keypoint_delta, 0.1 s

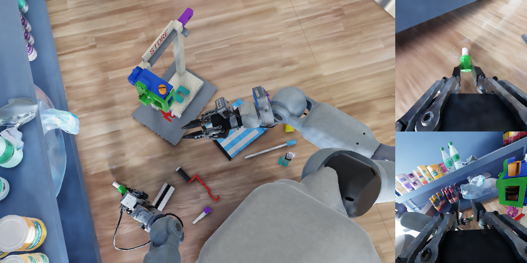R -34 1034 292, -96 17 -22, -16 33 93, 28. L -268 1418 175, -58 64 51, 57 -13 81, 23. Camera 1433, 0 96 27, 100 0 0

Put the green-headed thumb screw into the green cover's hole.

R500500500500498496499501504 L501494499487503483513497519
